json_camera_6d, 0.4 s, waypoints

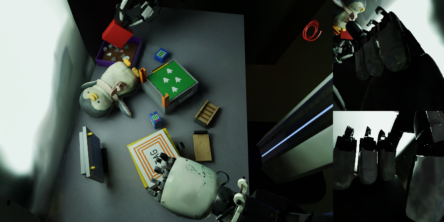R -141 -322 760, -28 96 -7, 69 25 68, 17, tips 42 94 67, 45 51 72, 24 75 5, 38 73 -10, 51 70 -25. L 25 137 481, -6 -35 93, -93 -32 -19, 35, tips 34 -99 76, 37 -39 78, 22 -73 12, 37 -72 -1, 51 -71 -14. Camera 678, 0 -46 -89
{"right": {"position": [-0.141, -0.322, 0.760], "rotation": [-0.668, -0.144, 0.730, 0.689, 0.251, 0.680], "gripper": 0.017, "thumb": [0.042, 0.094, 0.067], "index": [0.045, 0.051, 0.072], "middle": [0.024, 0.075, 0.005], "ring": [0.038, 0.073, -0.010], "little": [0.051, 0.070, -0.025]}, "left": {"position": [0.025, 0.137, 0.481], "rotation": [-0.368, 0.879, 0.304, -0.928, -0.324, -0.185], "gripper": 0.035, "thumb": [0.034, -0.099, 0.076], "index": [0.037, -0.039, 0.078], "middle": [0.022, -0.073, 0.012], "ring": [0.037, -0.072, -0.001], "little": [0.051, -0.071, -0.014]}}

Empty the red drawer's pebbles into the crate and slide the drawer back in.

{"right": {"position": [-0.140, -0.327, 0.771], "rotation": [-0.615, -0.031, 0.788, 0.717, 0.392, 0.576], "gripper": 0.000, "thumb": [0.042, 0.094, 0.067], "index": [0.045, 0.051, 0.072], "middle": [0.024, 0.075, 0.005], "ring": [0.038, 0.073, -0.010], "little": [0.051, 0.070, -0.025]}, "left": {"position": [0.025, 0.136, 0.481], "rotation": [-0.368, 0.876, 0.311, -0.928, -0.323, -0.187], "gripper": 0.040, "thumb": [0.034, -0.099, 0.075], "index": [0.037, -0.039, 0.078], "middle": [0.022, -0.073, 0.012], "ring": [0.037, -0.072, -0.001], "little": [0.051, -0.071, -0.014]}}
